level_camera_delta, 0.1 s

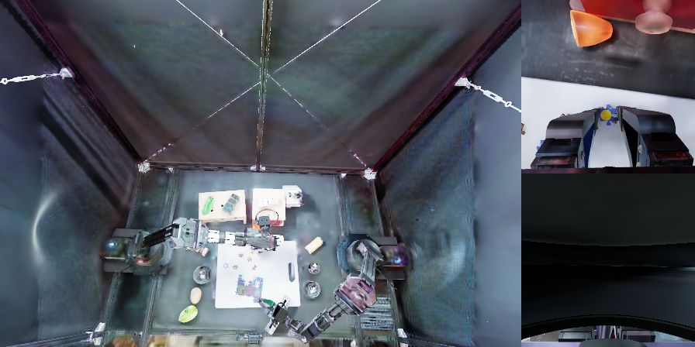R 43 1232 16, -77 34 54, -57 1 -82, 0. L 60 1231 241, -4 99 15, 99 2 15, 16. Camera 1252, 3 90 44, 100 -4 0

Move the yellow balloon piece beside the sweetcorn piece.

R502504501499501499500 L503486499500500496497
